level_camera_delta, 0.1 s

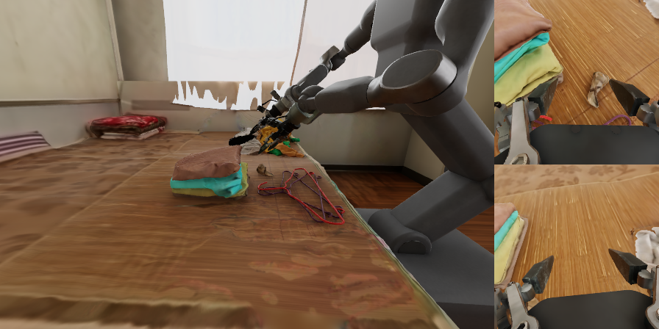R 19 194 1121, -74 67 6, 8 -1 100, 87. L 78 233 893, -54 74 40, 60 1 80, 77. Camera 364, 0 32 95, 100 -1 0

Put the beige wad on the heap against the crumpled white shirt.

R519511440496520494501 L512479446505497505507
